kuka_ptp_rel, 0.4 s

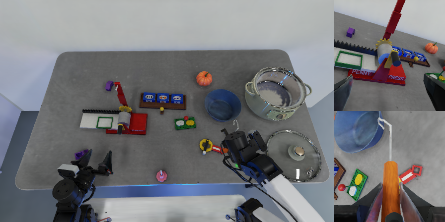R joints 28 53 48 -51 20 84, 246 -245 166, 58 -7 -81, -73 -49 -48, 20. L joints -1 -1 8 -19 15 -18, 223 247 163, 93 -29 -23, -19 -91 37, 88. Camera -2 3 914, 47 -1 -88, -3 -100 0

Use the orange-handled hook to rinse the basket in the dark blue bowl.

R: PTP_REL {A1 7.19, A2 0.37, A3 -11.74, A4 3.56, A5 15.52, A6 0.67}
R: GRIP(0.0)
L: GRIP(88.0)
